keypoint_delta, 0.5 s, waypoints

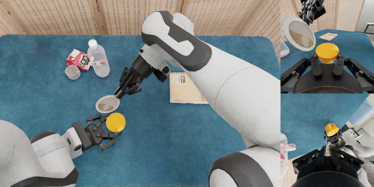R -73 682 272, -65 53 -54, 34 -43 -84, 13. L -99 790 180, 79 35 50, 53 0 -85, 61. Camera 858, 0 93 37, 100 0 0

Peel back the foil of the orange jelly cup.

R503507508495502508504489487 L503499500479497532522498465
